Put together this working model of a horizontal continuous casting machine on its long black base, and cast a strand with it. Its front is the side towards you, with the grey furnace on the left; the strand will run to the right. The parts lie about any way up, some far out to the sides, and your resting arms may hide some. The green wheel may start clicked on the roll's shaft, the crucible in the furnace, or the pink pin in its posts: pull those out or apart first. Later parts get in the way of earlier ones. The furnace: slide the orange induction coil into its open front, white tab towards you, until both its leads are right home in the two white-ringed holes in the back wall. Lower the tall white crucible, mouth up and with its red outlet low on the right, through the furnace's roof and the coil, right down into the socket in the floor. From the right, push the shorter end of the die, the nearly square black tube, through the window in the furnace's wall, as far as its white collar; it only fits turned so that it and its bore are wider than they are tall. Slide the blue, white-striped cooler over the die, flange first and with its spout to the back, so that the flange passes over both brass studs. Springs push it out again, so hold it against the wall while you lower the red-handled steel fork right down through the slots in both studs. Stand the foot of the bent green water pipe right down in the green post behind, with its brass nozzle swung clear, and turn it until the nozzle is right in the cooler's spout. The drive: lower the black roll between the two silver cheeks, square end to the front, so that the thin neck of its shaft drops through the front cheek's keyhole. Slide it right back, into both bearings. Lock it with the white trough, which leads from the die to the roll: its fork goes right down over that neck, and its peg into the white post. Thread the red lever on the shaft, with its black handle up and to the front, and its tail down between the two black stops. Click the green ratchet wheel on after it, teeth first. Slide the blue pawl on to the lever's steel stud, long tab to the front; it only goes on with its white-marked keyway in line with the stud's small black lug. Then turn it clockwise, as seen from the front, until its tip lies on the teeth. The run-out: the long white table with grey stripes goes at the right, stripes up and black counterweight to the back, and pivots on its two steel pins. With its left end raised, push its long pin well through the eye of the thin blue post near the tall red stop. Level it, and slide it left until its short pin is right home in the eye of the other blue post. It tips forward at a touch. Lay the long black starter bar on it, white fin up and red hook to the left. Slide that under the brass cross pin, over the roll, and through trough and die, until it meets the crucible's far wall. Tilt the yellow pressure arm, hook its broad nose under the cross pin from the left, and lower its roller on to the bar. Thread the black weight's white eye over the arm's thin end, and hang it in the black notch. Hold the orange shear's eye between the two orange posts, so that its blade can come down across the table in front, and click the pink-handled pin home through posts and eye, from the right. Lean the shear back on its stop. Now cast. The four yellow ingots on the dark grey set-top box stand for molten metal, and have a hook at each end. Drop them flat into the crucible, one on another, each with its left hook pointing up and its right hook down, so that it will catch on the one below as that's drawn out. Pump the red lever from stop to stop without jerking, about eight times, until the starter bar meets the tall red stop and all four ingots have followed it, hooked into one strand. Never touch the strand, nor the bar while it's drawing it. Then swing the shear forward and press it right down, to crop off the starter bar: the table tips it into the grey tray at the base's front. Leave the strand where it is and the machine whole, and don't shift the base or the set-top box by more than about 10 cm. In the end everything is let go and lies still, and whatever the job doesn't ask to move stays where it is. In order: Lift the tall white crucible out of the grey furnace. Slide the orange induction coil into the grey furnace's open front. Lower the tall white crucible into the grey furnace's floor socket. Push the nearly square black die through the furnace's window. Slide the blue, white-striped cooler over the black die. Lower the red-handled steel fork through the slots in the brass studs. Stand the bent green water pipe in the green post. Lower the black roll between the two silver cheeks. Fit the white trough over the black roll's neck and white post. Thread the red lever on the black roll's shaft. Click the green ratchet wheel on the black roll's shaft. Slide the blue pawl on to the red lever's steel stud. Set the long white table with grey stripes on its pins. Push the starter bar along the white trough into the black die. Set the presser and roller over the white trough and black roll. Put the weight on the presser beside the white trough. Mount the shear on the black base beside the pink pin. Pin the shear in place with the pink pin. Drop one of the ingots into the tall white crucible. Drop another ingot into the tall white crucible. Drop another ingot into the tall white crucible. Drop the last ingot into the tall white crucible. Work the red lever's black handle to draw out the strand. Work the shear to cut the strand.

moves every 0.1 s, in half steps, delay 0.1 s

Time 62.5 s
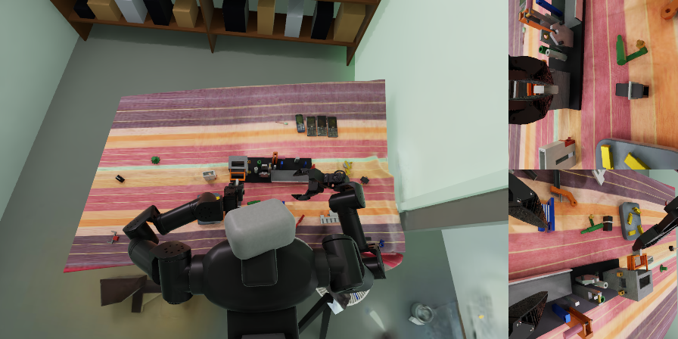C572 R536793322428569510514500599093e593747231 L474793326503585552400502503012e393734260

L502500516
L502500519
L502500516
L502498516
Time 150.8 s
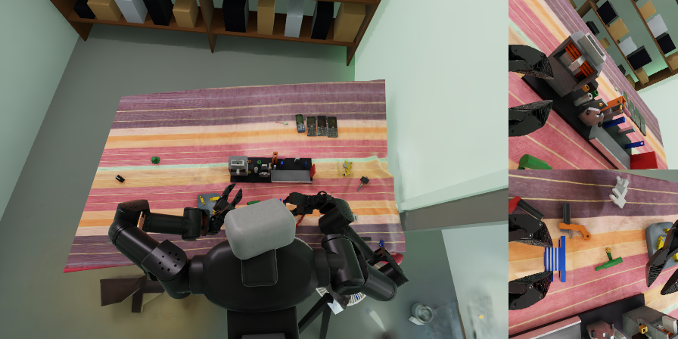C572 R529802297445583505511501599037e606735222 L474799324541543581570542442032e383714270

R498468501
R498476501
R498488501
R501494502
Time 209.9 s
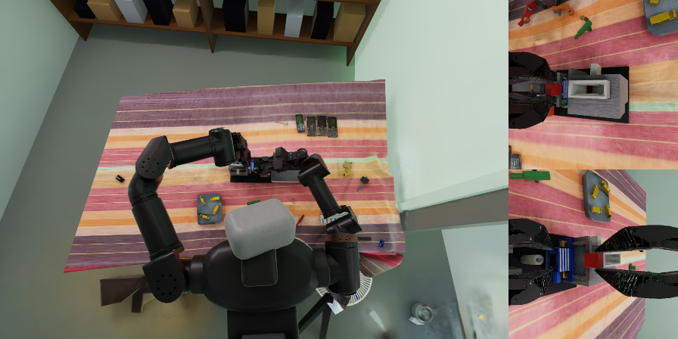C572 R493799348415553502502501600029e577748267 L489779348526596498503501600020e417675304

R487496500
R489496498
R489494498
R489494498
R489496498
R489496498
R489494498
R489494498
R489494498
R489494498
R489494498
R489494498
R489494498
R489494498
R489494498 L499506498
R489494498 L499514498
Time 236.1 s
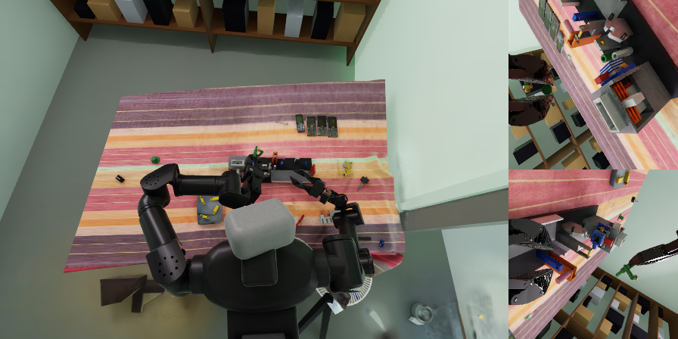C572 R540798339419516557544451576029e586751234 L495768352504559581415459533015e410710296

L500498510494488492490
L500496510496488491490
L498496511496486491490
L498498511494486492490
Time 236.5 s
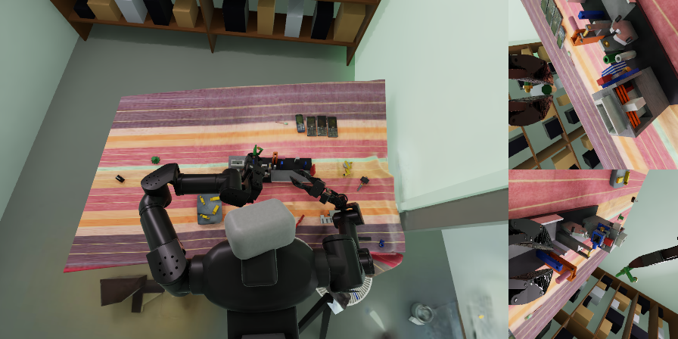C572 R540798339419516557544451576029e586751234 L495767354501561579411465528015e411711296

L500498507496492495490
L501500504
hold
hold
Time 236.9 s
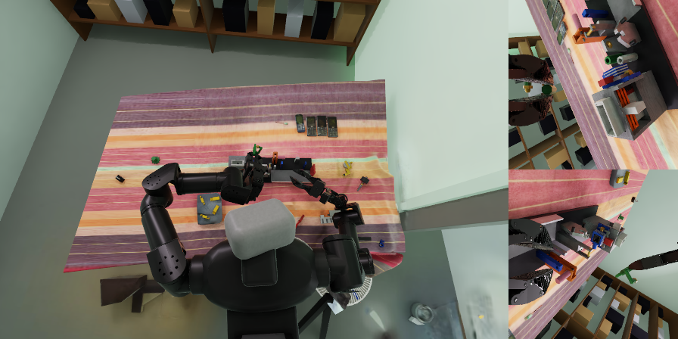C572 R540798339419516557544451576029e586751234 L494767355499563578409468524015e412711296

hold
L499498508494488492490
L497496515488476484490
L495494519487470480490
L495498516484468479490
L495500514483470481490
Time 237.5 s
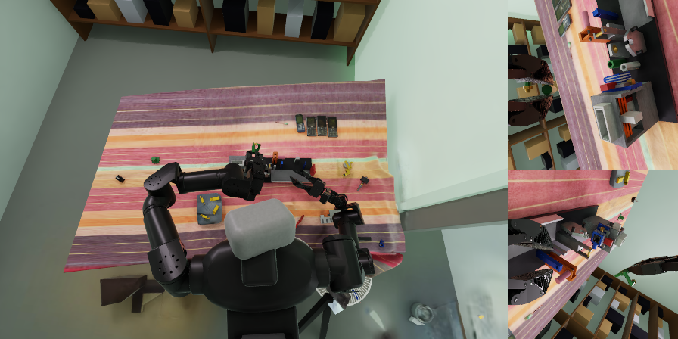C572 R540798339419516557544451576029e586751234 L494767357493570571403480511015e414713297

L497498515485470481490
L497500512485470481490
L497504510483470481490e515498506
L497506510483470481490e513494508
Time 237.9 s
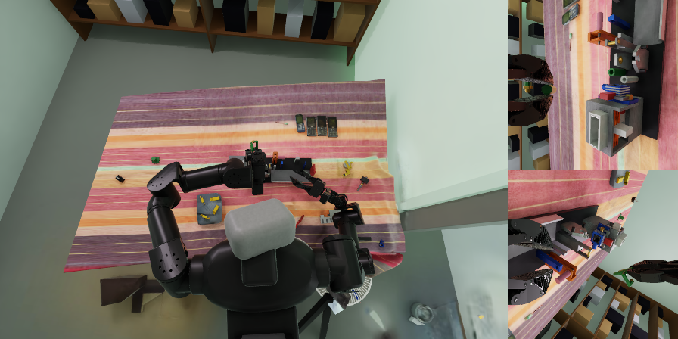C572 R540798339419516557544451576029e586751234 L493767359490579560401494491015e417715297

L496502511485470484490
L498504507482470483490
L501508504481472482490
L501510504483472481490
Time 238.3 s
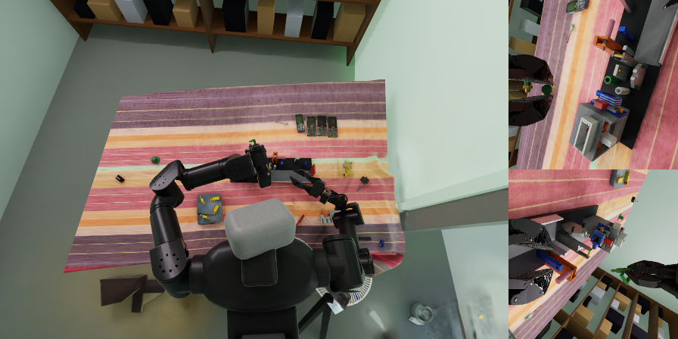C572 R540798339419516557544451576029e586751234 L493768360489588547405504470015e420715298

L501510502481470482490e508492507
L503512500479470483490e510488510
L504510505482472483490
L507514500481474482490
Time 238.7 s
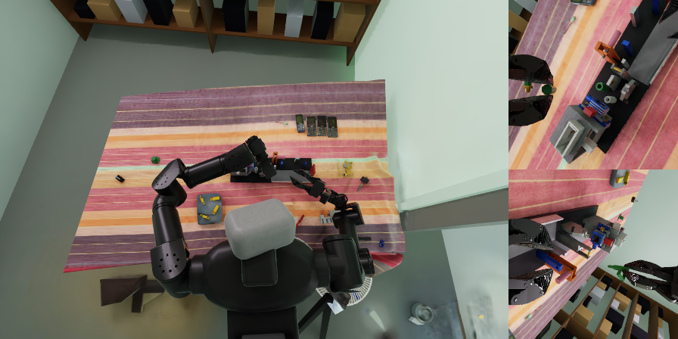C572 R540798339419516557544451576029e586751234 L493771360492594532414510450015e422715298

L509516498481472482490
L510516497478472481490e510492507
L514518495477474483490e509486508
L508516501481474485490
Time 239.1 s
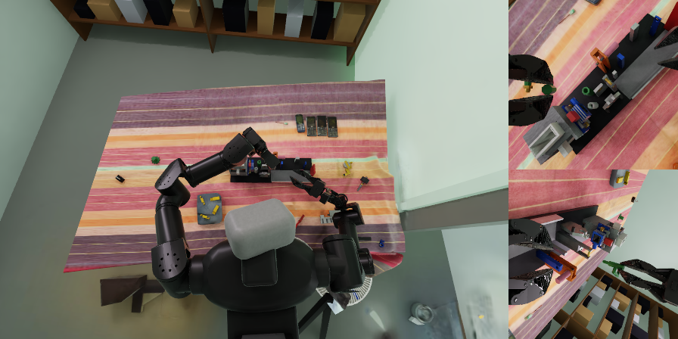C572 R540798339419516557544451576029e586751234 L495774359501599516427512432015e425716299

L515520496479474483490
L515520493478474481490
L515520493479476483490e510496503
L510514497486484488490e503488508
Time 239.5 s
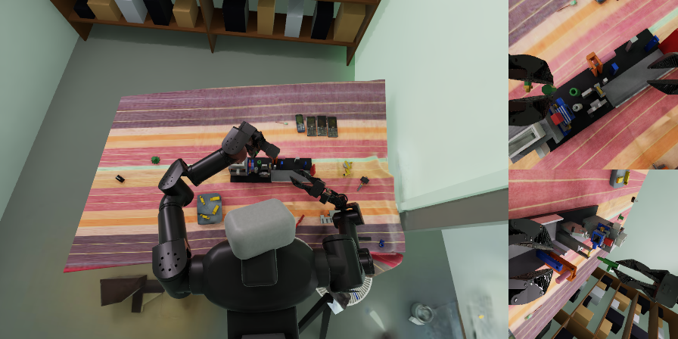C572 R540798339419516557544451576029e586751234 L498778358512599502442508419015e427717299

L504512502491488494490
L506514498490486493490
L509514496488486491490
L508514497488488491490
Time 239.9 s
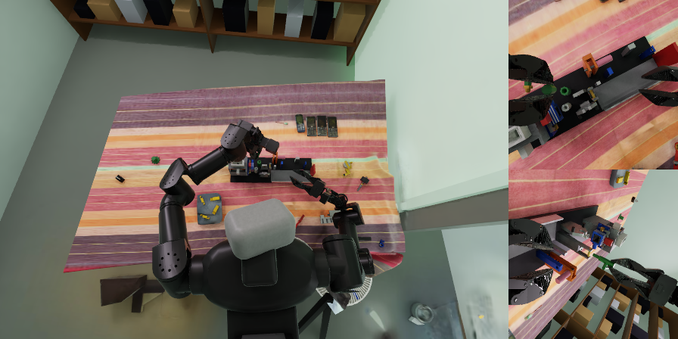C572 R540798339419516557544451576029e586751234 L500781357518598495451504413015e428716299

L506512501492492493490e499492506
L503512500498496497490e496488505
L495510504
L497512500498498501490
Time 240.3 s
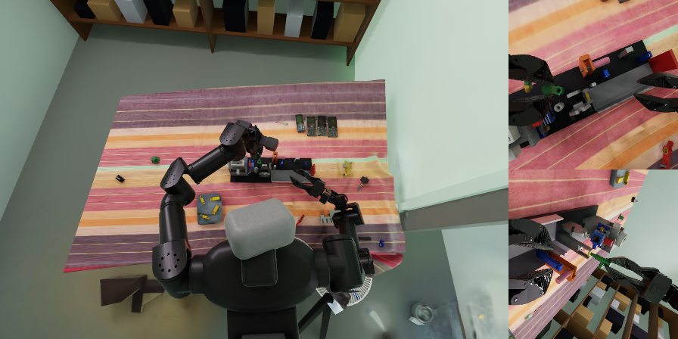C572 R540798339419516557544451576029e586751234 L501783357522597492455502411015e429716300

L500510500
L502512499498498497490
L502512499
L499510498e497494502
